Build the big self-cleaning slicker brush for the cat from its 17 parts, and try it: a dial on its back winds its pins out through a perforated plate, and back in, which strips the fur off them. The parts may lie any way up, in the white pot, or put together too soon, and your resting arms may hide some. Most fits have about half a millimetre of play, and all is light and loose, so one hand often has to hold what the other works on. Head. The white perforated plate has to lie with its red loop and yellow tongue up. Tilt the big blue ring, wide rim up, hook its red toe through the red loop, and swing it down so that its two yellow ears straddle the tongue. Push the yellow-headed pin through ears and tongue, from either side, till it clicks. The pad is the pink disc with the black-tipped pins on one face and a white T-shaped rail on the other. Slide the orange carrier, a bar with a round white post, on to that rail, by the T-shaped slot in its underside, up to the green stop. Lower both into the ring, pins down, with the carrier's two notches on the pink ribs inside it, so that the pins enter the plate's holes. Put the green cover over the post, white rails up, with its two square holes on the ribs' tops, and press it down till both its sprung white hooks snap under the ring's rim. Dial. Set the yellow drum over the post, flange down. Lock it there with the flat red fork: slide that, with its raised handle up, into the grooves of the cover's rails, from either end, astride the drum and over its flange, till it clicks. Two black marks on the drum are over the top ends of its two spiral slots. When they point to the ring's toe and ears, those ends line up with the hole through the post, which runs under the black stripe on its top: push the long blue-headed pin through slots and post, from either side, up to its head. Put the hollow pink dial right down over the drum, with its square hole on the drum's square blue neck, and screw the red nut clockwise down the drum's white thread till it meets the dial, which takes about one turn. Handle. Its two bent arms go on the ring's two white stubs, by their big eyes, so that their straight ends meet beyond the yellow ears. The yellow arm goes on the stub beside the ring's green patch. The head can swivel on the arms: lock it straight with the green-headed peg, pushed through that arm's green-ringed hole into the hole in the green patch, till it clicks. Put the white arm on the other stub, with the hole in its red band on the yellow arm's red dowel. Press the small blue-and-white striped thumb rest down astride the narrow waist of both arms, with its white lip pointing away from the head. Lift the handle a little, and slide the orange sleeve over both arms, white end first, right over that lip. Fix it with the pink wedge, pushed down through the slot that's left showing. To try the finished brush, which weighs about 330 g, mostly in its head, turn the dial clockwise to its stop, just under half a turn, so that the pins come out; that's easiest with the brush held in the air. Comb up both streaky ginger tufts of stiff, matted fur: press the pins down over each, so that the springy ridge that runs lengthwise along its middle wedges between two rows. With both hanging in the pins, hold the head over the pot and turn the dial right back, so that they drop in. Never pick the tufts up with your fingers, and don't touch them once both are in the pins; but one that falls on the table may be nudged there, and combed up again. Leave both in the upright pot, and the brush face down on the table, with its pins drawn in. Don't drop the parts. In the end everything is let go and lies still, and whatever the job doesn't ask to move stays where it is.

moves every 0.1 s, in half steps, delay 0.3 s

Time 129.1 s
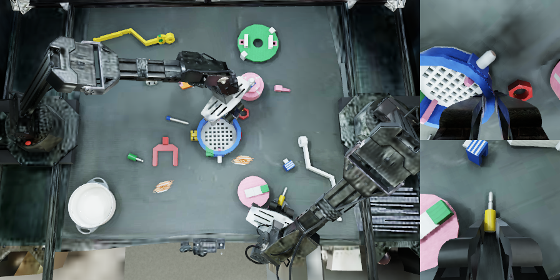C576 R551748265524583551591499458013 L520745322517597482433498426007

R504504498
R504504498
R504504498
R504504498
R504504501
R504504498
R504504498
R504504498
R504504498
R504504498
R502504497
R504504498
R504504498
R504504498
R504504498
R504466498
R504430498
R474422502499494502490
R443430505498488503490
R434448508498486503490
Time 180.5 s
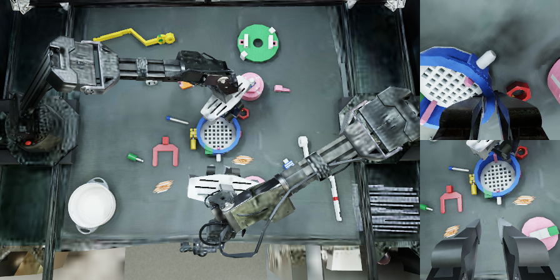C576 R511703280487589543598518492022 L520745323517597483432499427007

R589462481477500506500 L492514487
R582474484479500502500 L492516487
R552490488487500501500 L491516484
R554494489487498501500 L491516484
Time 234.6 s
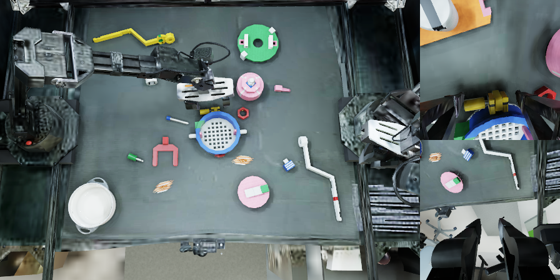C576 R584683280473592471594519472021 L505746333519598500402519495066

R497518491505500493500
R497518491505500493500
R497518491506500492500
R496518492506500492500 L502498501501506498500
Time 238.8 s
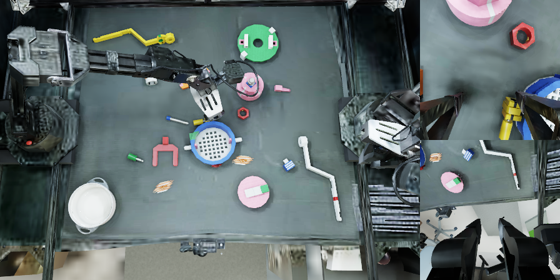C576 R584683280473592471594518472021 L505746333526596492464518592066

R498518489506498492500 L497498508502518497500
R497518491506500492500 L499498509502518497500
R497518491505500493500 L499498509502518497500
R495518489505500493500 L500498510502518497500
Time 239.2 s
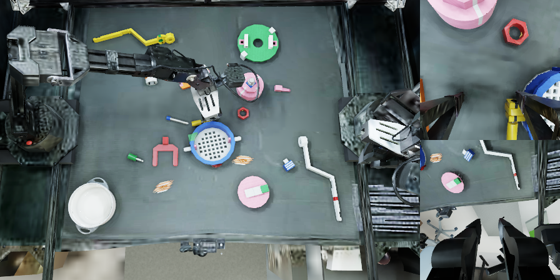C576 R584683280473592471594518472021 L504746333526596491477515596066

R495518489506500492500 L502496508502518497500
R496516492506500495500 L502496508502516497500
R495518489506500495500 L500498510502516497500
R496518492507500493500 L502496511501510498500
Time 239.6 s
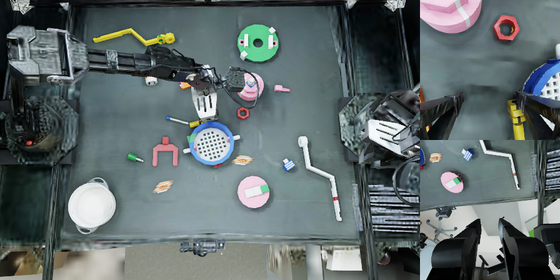C576 R584683280473592471594518472021 L504746333526596489491513599066

R497520491506500492500 L500498510
R497518491506500492500 L500496510
R497518491506500492500 L502498511
R498518489505498493500 L503496509
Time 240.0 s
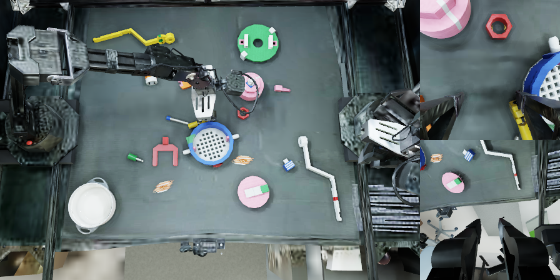C576 R584683280473592472594519471021 L504746333526596488500512599066

R495520489506498492500 L503498509
R495518489505500493500 L505496511
R497518491505500493500 L504498508
R495518489505500493500 L504496505
R495518489505500493500 L505498503
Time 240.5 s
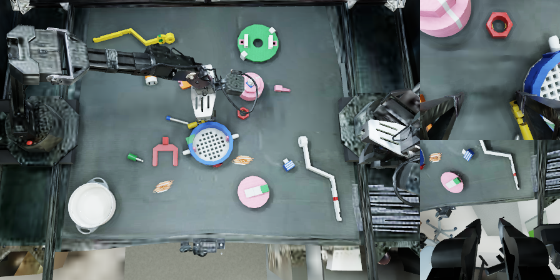C576 R584683280473592471594518472021 L504746333525596488499512599066

R496518492506500492500 L505496503
R496518492506500492500 L505496503
R494518491506500495500 L505496503
R496518492506500495500 L505496503
R495518489505500493500 L505496503
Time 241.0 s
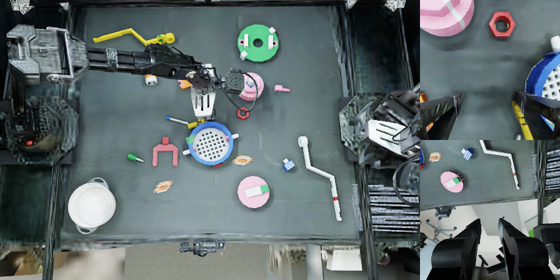C576 R584683280474592471594518472021 L504746334525596488499512599066

R497518491506500492500 L505496503
R497518491506500492500 L505496503
R497518491505500493500 L505496503
R497518491506500492500 L505496503
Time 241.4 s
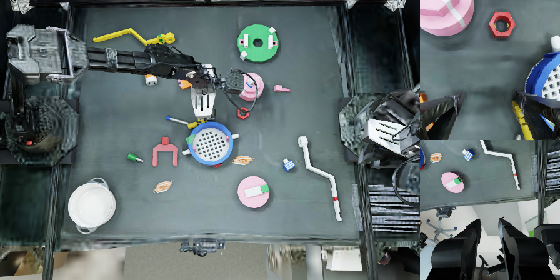C576 R584683280473592471594518472021 L504746334525596488499512599066

R495518489505500493500 L506496502
R497518491505500493500 L505498503
R497518491505500493500 L505496503
R497518491506500492500 L507496505
R497520491506500492500 L503498502
R497518491506500492500 L505498503
R495520489506500492500 L505496503502506497500
R495518489506500495500 L505496503502514497500
R495518489506500495500 L505498503503518495500
R495520489506500492500 L505496503503520495500
R498520489506500492500 L505496503502520497500
R497518491506500492500 L503496502502520497500
R495518489506500492500 L503498502502518497500
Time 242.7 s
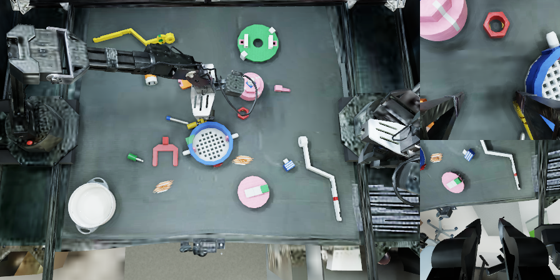C576 R584683280473592471594519472021 L504746334526596488510510599066

R495520489507500493500 L505498503502518497500
R497520491505500493500 L503498502502518497500
R497518491505500493500 L503500502502520497500
R497518491506500492500 L503498502502520497500
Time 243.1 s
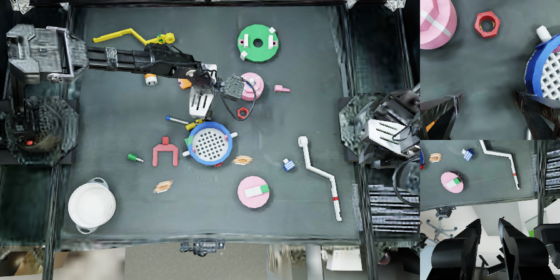C576 R584683280473592471594518472021 L504746334525596486523508597066

R497518491506500492500 L506498502502520497500
R497518491506500492500 L505498503504518498500
R495518489505500493500 L505498503504518498500
R497518491506498495500 L503500502502520497500
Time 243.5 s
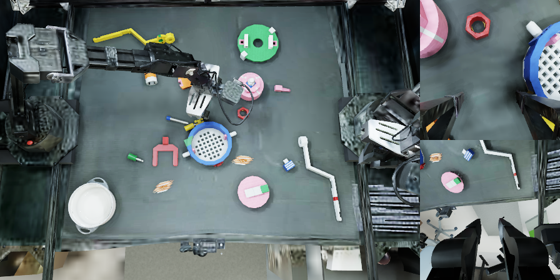C576 R584683280473592471594518472021 L504746334525596485536505593066

R495518489506500495500 L503500502502520497500
R496518492506500492500 L505500503502520497500
R497518491506500492500 L504500501501518498500
R498518489506500492500 L504502501503520499500
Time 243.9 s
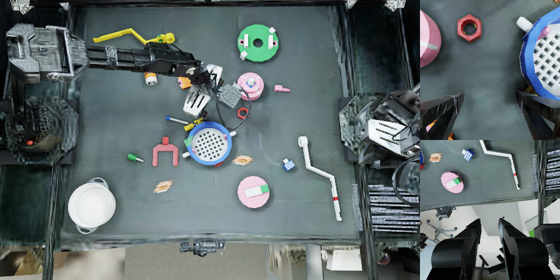C576 R584683280473592472594519471021 L504746334524596484549502587066

R495518489506500495500 L503504502503518499500
R495518489505500493500 L503506502504520498500
R497520491506498492500 L502506504501520498500
R497518491506500492500 L501506503501520498500
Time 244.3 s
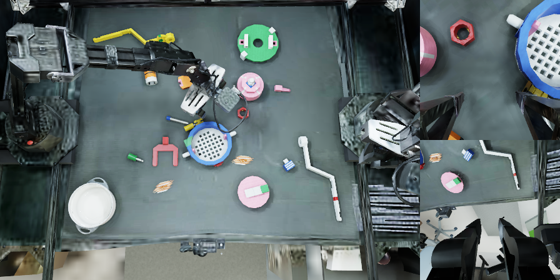C576 R584683280473592472594519471021 L504745334523596484560499580066

R495518489506500492500 L502506501501518498500
R496518492507500493500 L502508501503518499500
R496520492505500493500 L502506501503518499500
R494518491506500495500 L501506498503520499500
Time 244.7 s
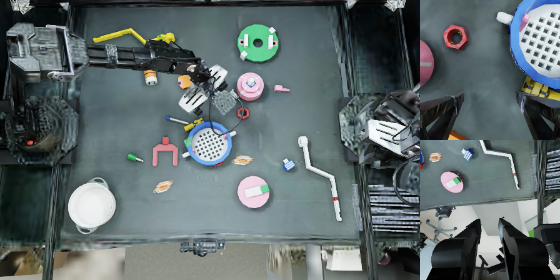C576 R584683280473592471594518472021 L504745334523596483570496571066

R495518489506500492500 L502506501501520498500
R497518491506500492500 L502506501503520499500
R497518491506500492500 L504508501501518498500
R495518489506500492500 L503506502501518498500
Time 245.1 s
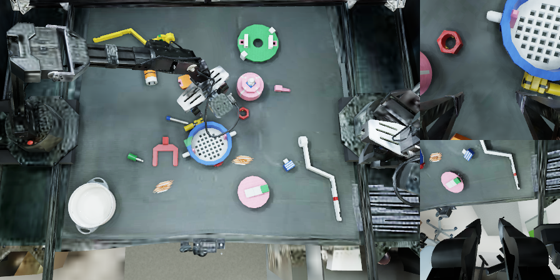C576 R584683280473592471594519472021 L504745334522596482579493561066

R495518489505500493500 L503508502503520499500
R496520492507500493500 L502506501502520501500
R497518491506500492500 L500508500502520501500
R496518492507500493500 L501508503503518499500
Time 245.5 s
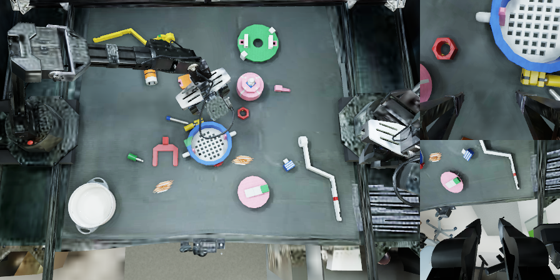C576 R584683280473592471594518472021 L504745334521596482586491550066

R496520492506500492500 L502508501503518499500
R495518489505500493500 L502508501501520498500
R495518489505500493500 L501508503501520498500
R494518491505500493500 L501508503503518499500
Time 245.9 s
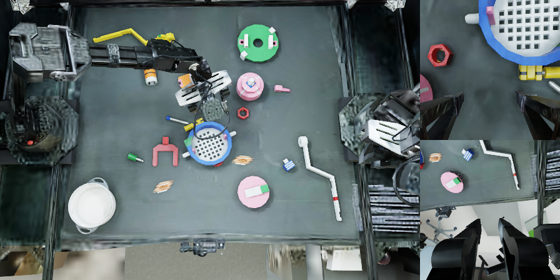C576 R584683280473592471594518472021 L504745334519596482592489538066

R496518492507500493500 L501508503502518501500
R496518492506500492500 L502508501502520501500
R496518492506500492500 L500508500503520499500
R496520492505500493500 L502508501503520499500
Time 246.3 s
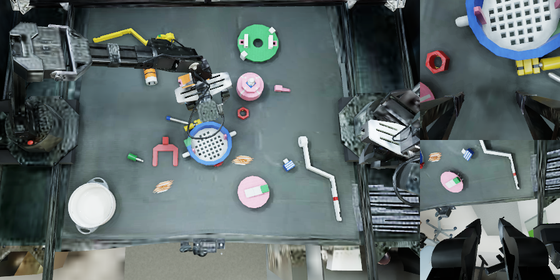C576 R584683280473592471594518472021 L505745335518597482596487525066

R495518489506500495500 L501508503503518499500
R494518491506500495500 L499508502500510500500
R497518491506500492500 L499508502
R498518489506500492500 L499508502
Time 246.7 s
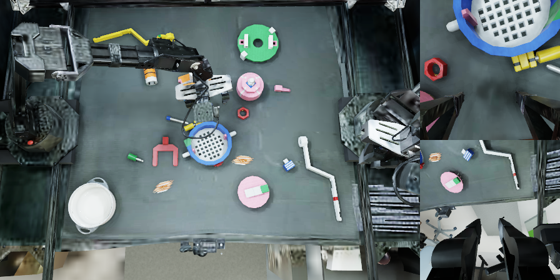C576 R584683280473592471594519472021 L505745335517597482598485512066

R497520491506500492500 L500508500
R495518489506500492500 L498508499
R497518491506500492500 L498508499
R497520491506500492500 L498508499
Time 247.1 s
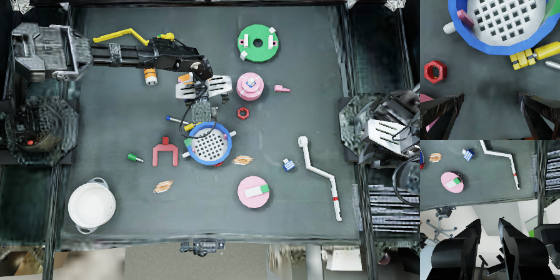C576 R584683280473592471594519472021 L505745335517597482598485509066

R497518491506500495500 L500508500
R495518489505500493500 L498508499
R495518489506500492500 L500508500
R497518491505500493500 L500508500
R497518491505500493500 L497508501
R495518489505500493500 L498508499
R495518489507500493500 L500508500
R497518491507498493500 L498508499
R497518491506500492500 L500508500
R497518491505500493500 L501508498
R497520491506500492500 L501508498
R496518488505498493500 L498508499
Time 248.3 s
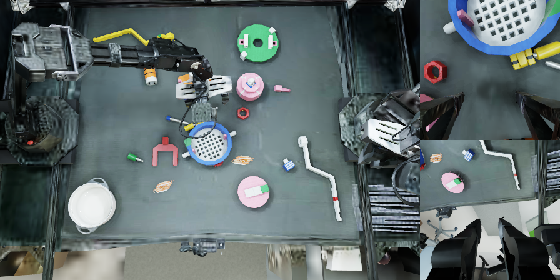C576 R584683280473592471594518472021 L505745335517597482598485509066

R497518491506498492500 L498508499
R495518489505500493500 L498508499
R496518492506500495500 L500508500
R496518492507500493500 L498508499
R496518492506500492500 L497508501
R498516489505500493500 L500508500
R495518489505500493500 L498508499
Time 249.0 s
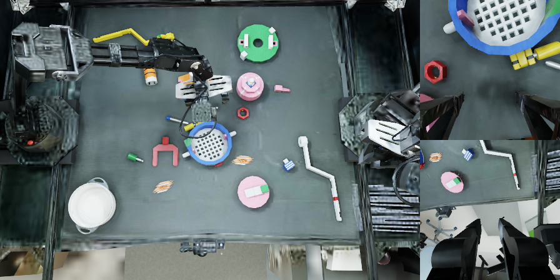C576 R584683280473592471594519472021 L505745335517597482598485509066

R497518491505500493500 L500508500
R495518489506500492500 L498512499
R497518491506500492500 L498516496
R497518491505500493500 L497520498
R495518489505500493500 L493522495497500505500
R495518489505500493500 L492522494497498505500
R497518491507500493500 L492518494497498505500
R497518491507500493500 L495512497
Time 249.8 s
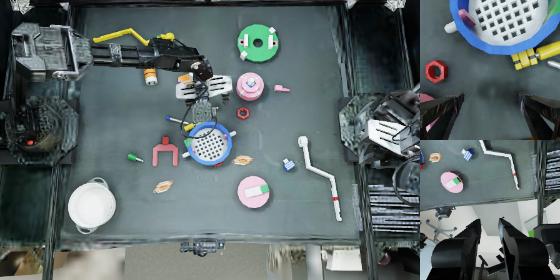C576 R584683280473592471594518472021 L505745335517597482598484509066

R497518491506500492500 L497508498
R498518489505500493500 L495510497
R497518491506500492500 L498508496
R497518491506500492500 L499510497
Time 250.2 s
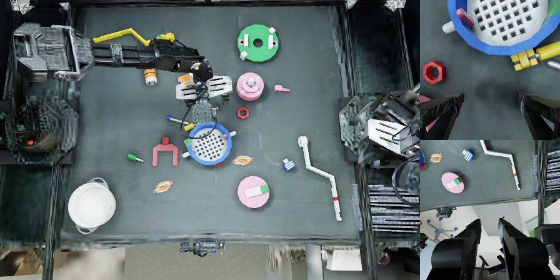C576 R584683280473592472594519472021 L505746335517597481598485509066

R497520491506500492500 L499510497
R495518489505500493500 L500508500
R495518489505500493500 L500508500
R495518489505500493500 L500508500
R497518491507500493500 L501506498
R497518491507498493500 L501506498
R496518492505500493500 L500506500
R495518489505500493500 L500506500
R497518491506500492500 L501506498
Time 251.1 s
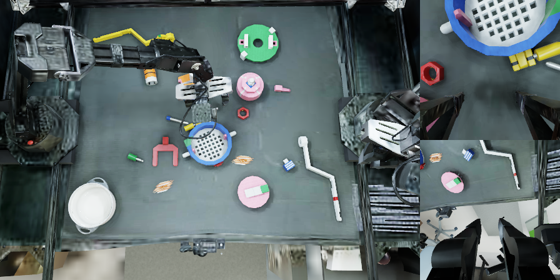C576 R584683280473592472594519471021 L505746334516597481599486509066

R497518491506498492500 L502504501
R497520491507498493500 L502504501
R495518489505500493500 L501504498
R494518491506500495500 L498504499
R497518491506500492500 L501504498
R496518492506500492500 L500504500
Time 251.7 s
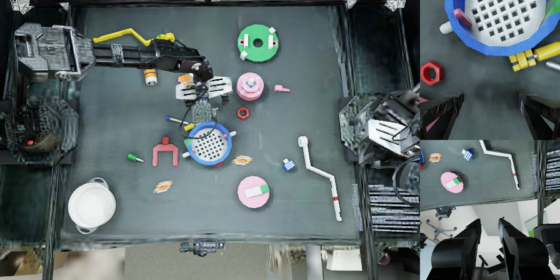C576 R584683280473592471594519472021 L505746334516597481599486509066

R497520491506500492500
R497518491506500492500 L500504500
R495518489506500495500
R496518492506500495500 L500504500
R497518491506500492500 L500504500
R498518489506500492500
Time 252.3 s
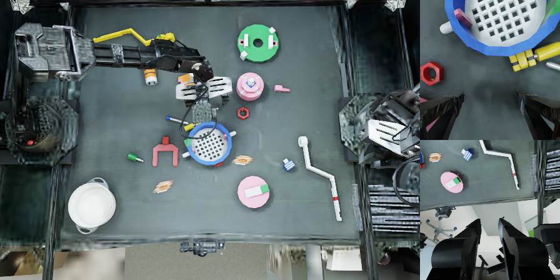C576 R584683280473592471594519472021 L505746334516597481599486509066

R497518491506500492500
R497518491505500493500
R495518489505500493500
R495520489506500492500
R495518489506500492500
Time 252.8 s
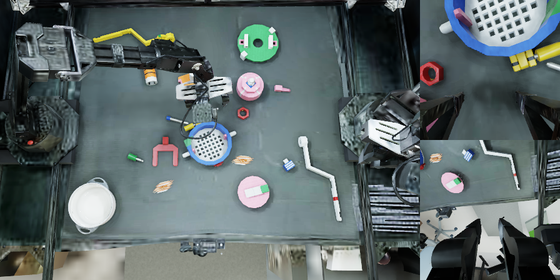C576 R584683280473592471594519472021 L505747334516597481599486510066

R497518491505500493500 L498502503
R495518489505500493500 L493508503
R494518491506500495500 L493508503
R496518492507500493500 L493506500
R495516489505500493500 L492504497
R497518491506500492500 L493502495
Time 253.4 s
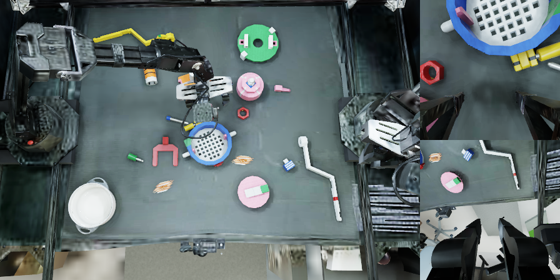C576 R584683280473592471594518472021 L505747335517597481598485511066

R497518491505500493500 L495502497
R497518491505500493500 L495502497
R495518489505500493500 L495504497
R495520489506500492500 L497502498
R495518489506500492500 L497502498
R497518491506498492500 L494504498
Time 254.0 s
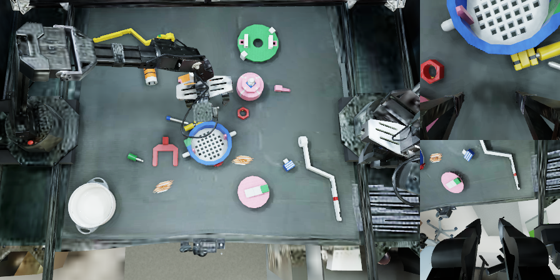C576 R584683280473592471594518472021 L505747335516597480598486511066

R497518491507500493500 L497502498
R494518491506500495500
R494518491506500495500 L497502498
R497518491505500493500
R498518489505500493500 L495502497
R498518489506500492500
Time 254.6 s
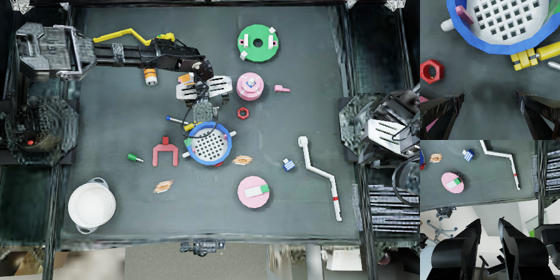C576 R584683280473592472594519472021 L505747335516597480598486511066

R497518491506500492500 L497502498
R496518488505498493500
R498518489506500492500 L495502497
R497518491506500492500 L497502498
R497518491506498492500 L497502498
R495518489505498493500 L495502497
R495518489505500493500 L497502498
R495518489506500495500 L496502495
R496518492507500493500 L498502496
R497518491506500492500 L497502498
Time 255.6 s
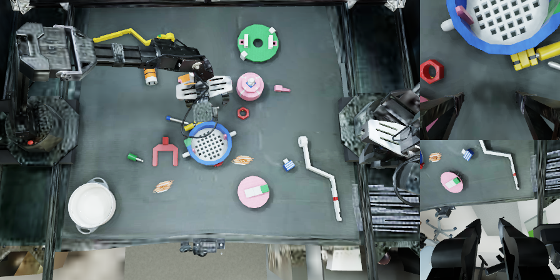C576 R584683280473592471594518472021 L505747335516597480598486511066

R497518491505500493500 L498502496
R495518489505500493500
R497518491506500492500 L498502496
R495518489506500492500 L495484497
R495518489505500493500 L497464498502500501500
R497518491505500493500 L484456481500488500500
R494518491506500495500 L477450467502476497500
